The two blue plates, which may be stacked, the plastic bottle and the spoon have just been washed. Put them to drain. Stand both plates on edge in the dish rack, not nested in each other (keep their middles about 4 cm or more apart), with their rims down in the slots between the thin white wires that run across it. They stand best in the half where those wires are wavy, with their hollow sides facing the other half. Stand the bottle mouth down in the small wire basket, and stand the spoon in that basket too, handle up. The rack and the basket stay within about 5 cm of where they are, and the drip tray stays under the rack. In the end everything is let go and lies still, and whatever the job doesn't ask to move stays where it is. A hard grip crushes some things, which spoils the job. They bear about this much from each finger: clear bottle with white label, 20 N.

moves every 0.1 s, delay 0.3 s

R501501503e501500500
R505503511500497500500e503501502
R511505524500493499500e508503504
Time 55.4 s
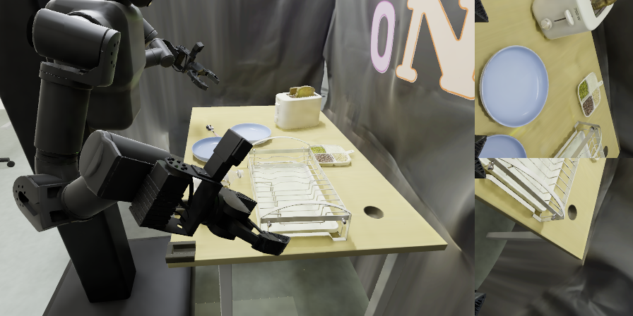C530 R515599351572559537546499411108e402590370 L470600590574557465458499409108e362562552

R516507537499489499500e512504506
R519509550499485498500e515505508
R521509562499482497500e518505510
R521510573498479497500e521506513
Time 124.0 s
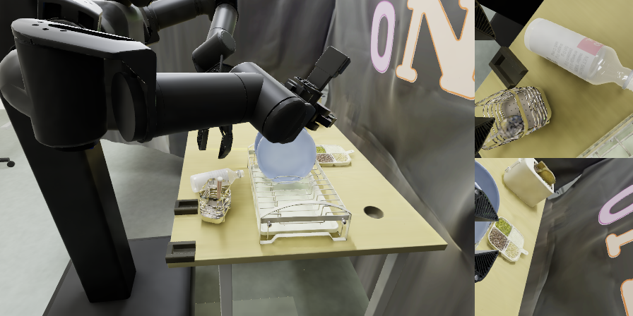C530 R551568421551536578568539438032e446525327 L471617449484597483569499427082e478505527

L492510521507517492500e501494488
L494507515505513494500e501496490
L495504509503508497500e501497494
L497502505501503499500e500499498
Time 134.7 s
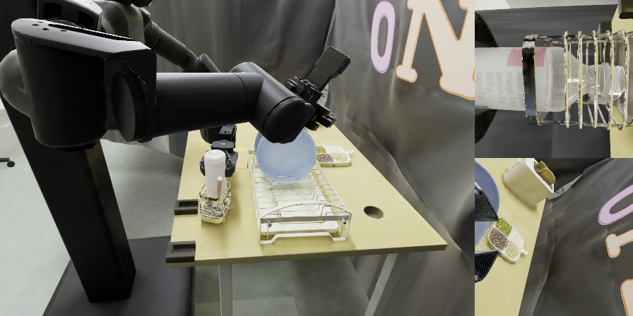C530 R551568421551536578568539438032e446525327 L477615423487500401599500487062e452568544

hold
hold
hold
L499500500500500500516
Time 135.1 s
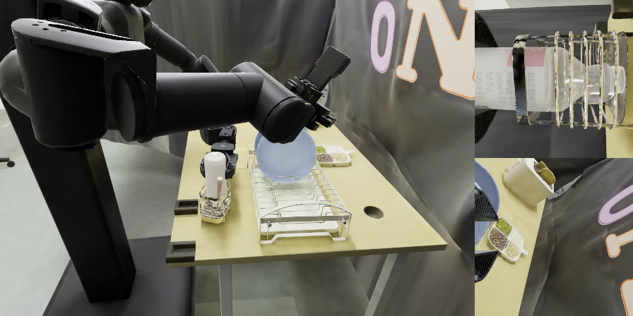C530 R551568421551536578568539438032e446525327 L477616423486500401599500486062e452569543

L499501500500500500516
L500500500500500501513
L500501500500500500505
hold
hold
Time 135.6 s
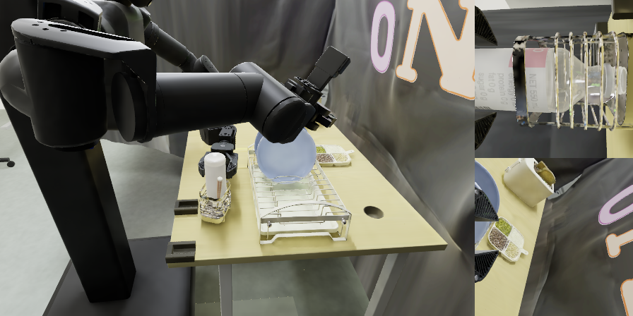C530 R551568421551536578568539438032e446525327 L476616423486500401599501486076e452569543

hold
hold
L502490514500500500510
L504480528500500500510
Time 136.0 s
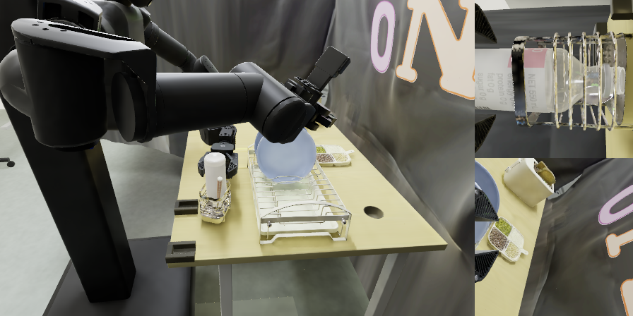C530 R551568421551536578568539438032e446525327 L476616423486500401599500486076e451567545

L507468539500499500508
L505461541
L503474526
L502491508
hold
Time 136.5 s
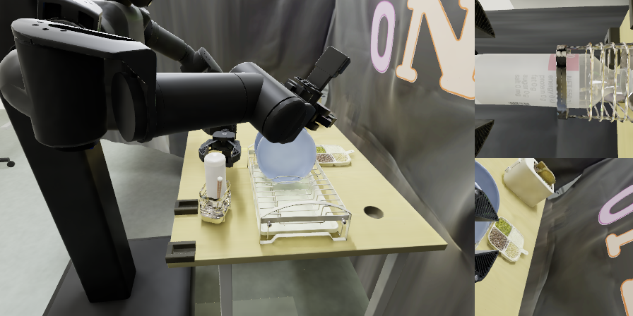C530 R551568421551536578568539438032e446525327 L478605436487499401599501487086e450562553

hold
hold
hold
hold
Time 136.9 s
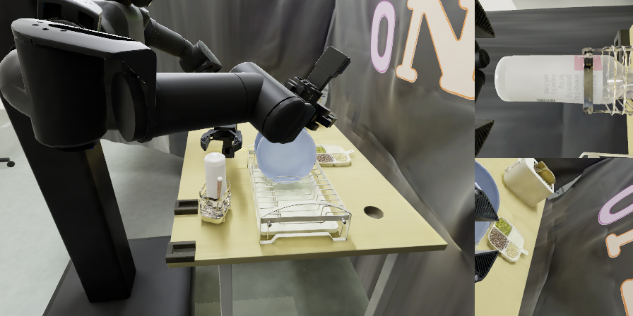C530 R551568421551536578568539438032e446525327 L479603438487499401599500487086e448558557

hold
hold
hold
hold
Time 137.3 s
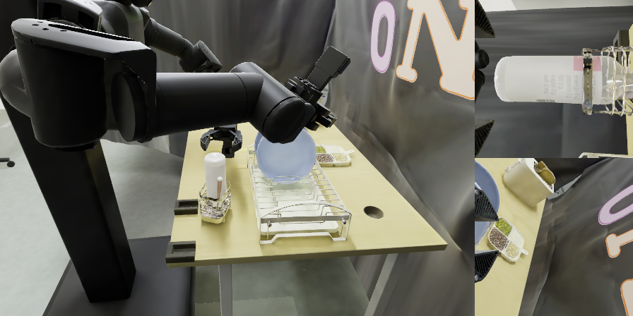C530 R551568421551536578568539438032e446525327 L479603438487499401599500487086e449558557

hold
hold
hold
hold
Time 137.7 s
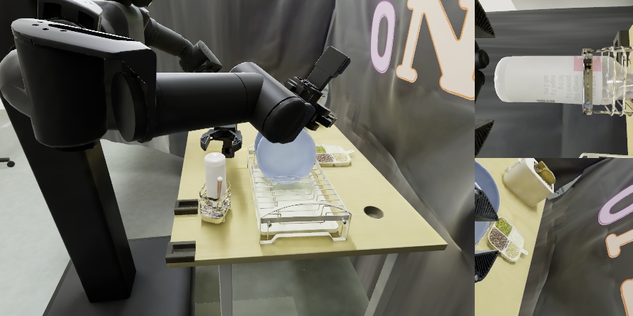C530 R551568421551536578568539438032e446525327 L479603438487499401599500487086e449558557

hold
hold
hold
hold
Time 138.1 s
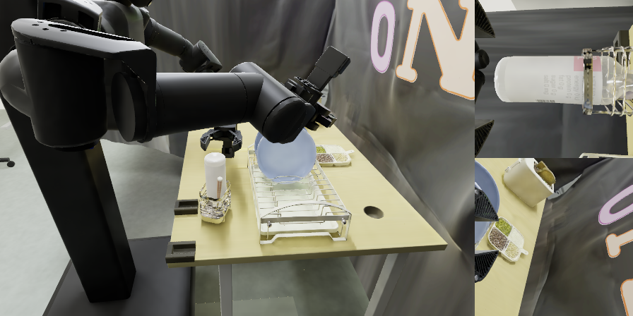C530 R551568421551536578568539438032e446525327 L479603438487499401599500487086e449558557

done
